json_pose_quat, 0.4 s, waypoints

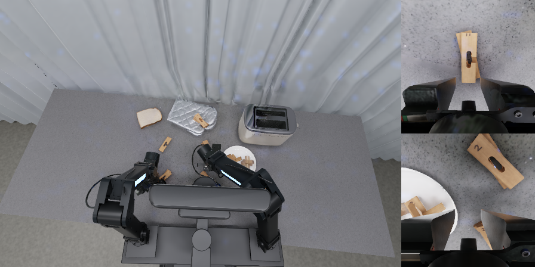R 314 -59 70, 19 -12 -97, 6 99 -11, 38. L 243 234 45, 0 0 -100, -74 -67 0, 41. Camera 73 25 1054, 39 0 -92, 3 -100 1
{"right": {"position": [0.314, -0.059, 0.070], "rotation": [0.099, 0.027, 0.993, -0.058], "gripper": 0.038}, "left": {"position": [0.243, 0.234, 0.045], "rotation": [0.002, -0.914, 0.406, -0.001], "gripper": 0.041}}

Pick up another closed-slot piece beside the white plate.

{"right": {"position": [0.290, -0.004, 0.065], "rotation": [0.011, -0.350, 0.937, -0.007], "gripper": 0.037}, "left": {"position": [0.242, 0.234, 0.045], "rotation": [0.003, -0.912, 0.410, -0.002]}}
